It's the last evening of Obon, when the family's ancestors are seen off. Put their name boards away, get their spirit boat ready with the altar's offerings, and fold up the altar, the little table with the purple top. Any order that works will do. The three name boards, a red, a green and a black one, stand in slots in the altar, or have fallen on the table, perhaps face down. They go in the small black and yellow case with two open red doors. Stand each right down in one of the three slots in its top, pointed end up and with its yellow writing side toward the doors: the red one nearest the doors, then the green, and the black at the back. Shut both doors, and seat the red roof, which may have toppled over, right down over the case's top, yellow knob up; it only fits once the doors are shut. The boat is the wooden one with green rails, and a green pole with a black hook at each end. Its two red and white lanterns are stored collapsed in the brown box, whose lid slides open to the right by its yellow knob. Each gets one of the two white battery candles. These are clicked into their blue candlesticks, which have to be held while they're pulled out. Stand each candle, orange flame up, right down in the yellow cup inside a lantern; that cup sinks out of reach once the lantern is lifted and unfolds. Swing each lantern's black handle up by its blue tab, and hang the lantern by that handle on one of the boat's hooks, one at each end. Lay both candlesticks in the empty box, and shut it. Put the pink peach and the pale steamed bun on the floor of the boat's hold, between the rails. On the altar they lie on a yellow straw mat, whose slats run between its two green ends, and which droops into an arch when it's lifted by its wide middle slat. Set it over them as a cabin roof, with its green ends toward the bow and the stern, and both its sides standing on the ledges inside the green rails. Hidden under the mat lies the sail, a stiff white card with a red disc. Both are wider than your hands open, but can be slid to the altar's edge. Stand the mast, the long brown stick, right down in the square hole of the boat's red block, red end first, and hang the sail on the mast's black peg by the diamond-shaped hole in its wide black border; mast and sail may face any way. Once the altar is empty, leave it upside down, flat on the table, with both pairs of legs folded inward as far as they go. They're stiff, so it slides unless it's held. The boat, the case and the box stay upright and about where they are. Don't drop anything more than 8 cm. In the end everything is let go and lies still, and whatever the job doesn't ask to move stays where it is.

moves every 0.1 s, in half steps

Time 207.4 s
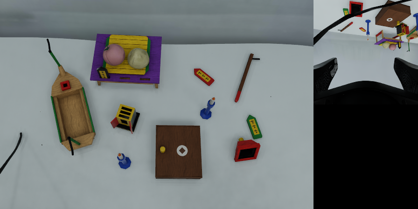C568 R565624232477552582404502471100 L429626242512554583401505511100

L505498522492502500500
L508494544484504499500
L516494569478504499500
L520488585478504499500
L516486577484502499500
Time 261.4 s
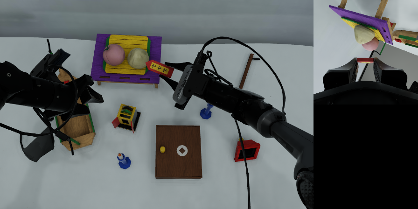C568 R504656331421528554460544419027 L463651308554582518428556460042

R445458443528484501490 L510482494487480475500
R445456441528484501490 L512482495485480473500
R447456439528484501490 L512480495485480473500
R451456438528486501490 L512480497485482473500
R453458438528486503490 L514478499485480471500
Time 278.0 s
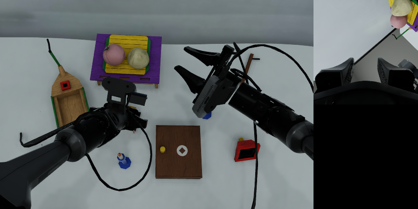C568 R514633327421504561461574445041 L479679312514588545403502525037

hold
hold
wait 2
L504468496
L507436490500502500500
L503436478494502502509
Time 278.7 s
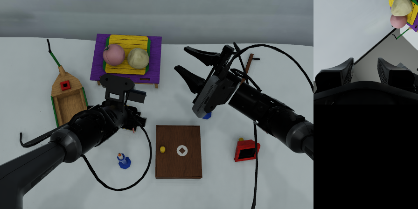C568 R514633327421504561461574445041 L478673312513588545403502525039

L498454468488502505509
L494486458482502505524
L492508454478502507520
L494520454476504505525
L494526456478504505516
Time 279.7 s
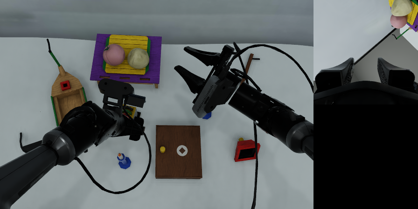C568 R514633327421504561461574445041 L477672302510595530403502526079

L494540490492500504500
L494538490494500502500
L494536492494500502500
L496532492
L496528492
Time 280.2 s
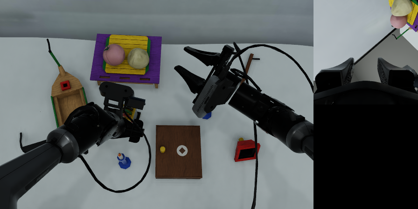C568 R514633327421504561461574445041 L476676302509596527403502526079

L498522494
L498520494
L498520494
L498518494
L498516494
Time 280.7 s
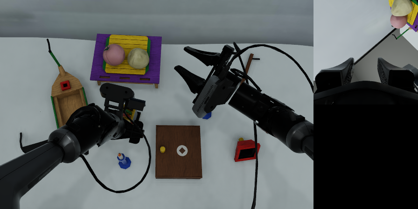C568 R514633327421504561461574445041 L476678301509596527403502526079

L498510496
L500504498
hold
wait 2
L500516504
L499532510500502502500
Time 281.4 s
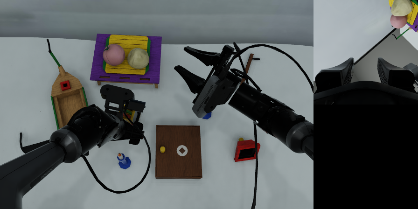C568 R514633327421504561461574445041 L476679301509596526403502526079

L498528508
L501526512502502502500
L505520518
L505520522506500500500
L505512520
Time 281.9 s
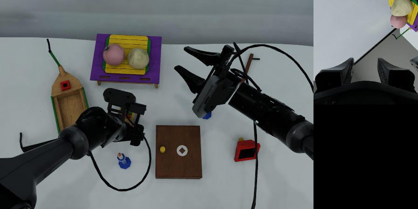C568 R514633327421504561461574445041 L476686302508597525404501526079

L505500518
L505494514
L505492514504502498464
L505492512504502500464
L505492512504502500478
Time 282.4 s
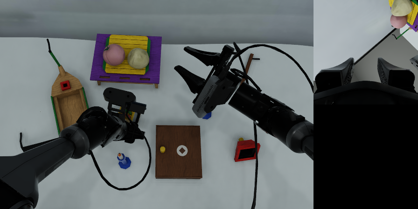C568 R514633327421504561461574445041 L476687303509596526403501526046

L503494510
L500496506
hold
hold
L500500498498500500485
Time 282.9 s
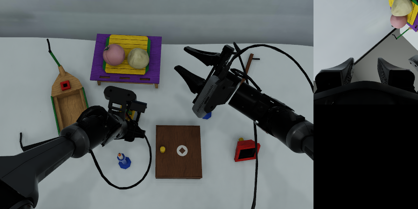C568 R514633327421504561461574445041 L476686304509596527404501526041

L500500498496498500485
L500500500496500500484
L500502502496500500490
L500502504496498500490
L500502506496498500494
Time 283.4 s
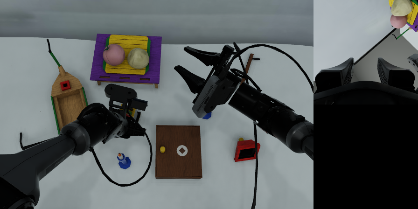C568 R514633327421504561461574445041 L477686305509596527404501527019

L500502506496498500493
L500502506498498500495
L502502504
L502504502
hold
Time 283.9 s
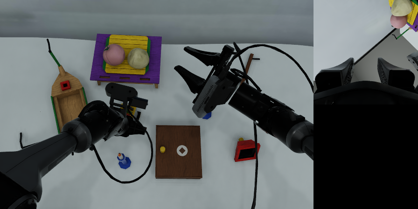C568 R514633327421504561461574445041 L477687306508596526404501527013

hold
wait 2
L501476480
L498454460
L490430464500492496500
L485418475498484494500
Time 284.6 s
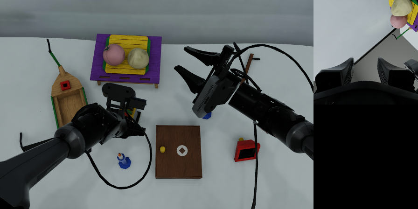C568 R514633327421504561461574445041 L477679303510596528403503524013

L483438485494472490500
L483460487487462487500
L488478491483458485500
L492482494481456485500
L496482498481456485507
